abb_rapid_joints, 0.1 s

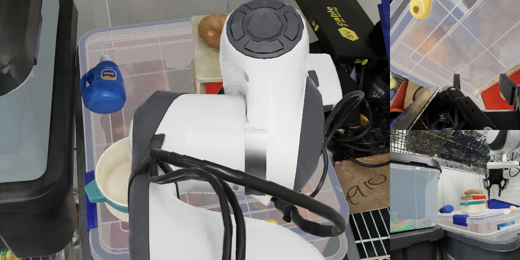R joints 2 5 -13 -110 -3 135 32, 655 -131 345, 33 -12 -94, 64 76 12, 50. Camera 147 4 1030, 62 -5 -79, -8 -100 0
MoveAbsJ [2.0,5.1,-12.8,-110.0,-3.4,135.1,32.5], vmax, fine, tool0;
g_MoveTo 50.1;

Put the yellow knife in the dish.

MoveAbsJ [2.4,2.5,-13.1,-110.9,-3.8,126.9,44.1], vmax, fine, tool0;
